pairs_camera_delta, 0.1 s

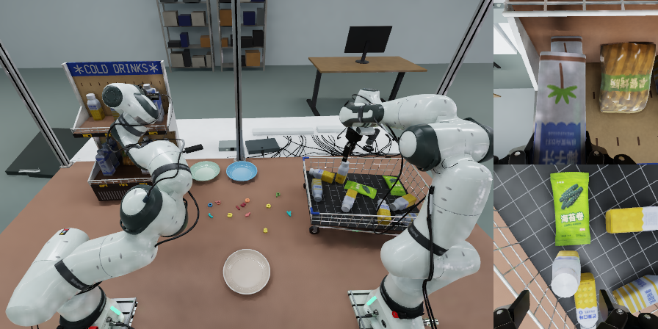R 513 -37 1227, -1 79 61, -60 48 -64, 80. L -450 -312 1105, -6 -25 97, -100 0 -6, 51. Camera 996, 0 -79 -61

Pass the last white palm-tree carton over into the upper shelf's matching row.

R: position x=+4 y=+3 z=+2 rotation rx=-0.1 ry=+0.7 rz=-0.5 grip=-1 | L: position x=-9 y=+0 z=-6 rotation rx=+0.1 ry=+0.2 rz=-1.3 grip=-39
